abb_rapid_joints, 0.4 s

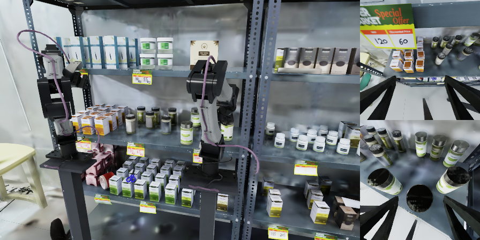R joints -14 66 31 -10 -32 -26, 316 -296 141, 72 36 -59, 44 -90 -1, 86. L joints 41 36 59 -63 33 26, 192 356 308, 84 1 -54, 0 -100 -2, 90. Camera -730 -366 477, 93 22 -31, 23 -97 0
T_ROB_R: MoveAbsJ [-13.7,65.5,31.5,-9.7,-31.8,-25.8], vmax, fine, tool0;
T_ROB_R: g_MoveTo 86.3;
T_ROB_L: MoveAbsJ [41.2,36.4,59.3,-62.9,33.1,26.3], vmax, fine, tool0;
T_ROB_L: g_MoveTo 89.6;

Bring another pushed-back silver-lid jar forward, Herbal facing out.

T_ROB_R: MoveAbsJ [-7.5,60.3,28.4,-6.3,-15.0,-10.9], vmax, fine, tool0;
T_ROB_R: g_MoveTo 87.1;
